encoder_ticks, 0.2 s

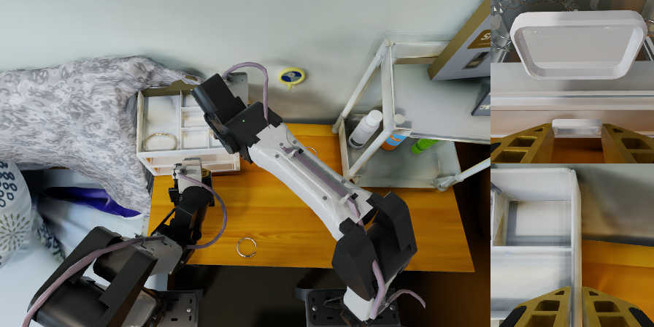R joints 39 112 97 -45 21 31, 412 35 169, 59 4 -81, 6 -100 0, 6. L joints -29 93 13 48 -27 -17, 320 142 43, 88 4 -47, 5 -100 0, 32. Camera 68 13 807, 34 0 -94, -1 -100 0
2497,3322,3147,1541,2284,2395,6,1718,3107,2193,2595,1739,1858,32

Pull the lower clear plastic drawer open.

2496,3324,3148,1531,2273,2389,0,1682,3016,2176,2470,1710,1816,18
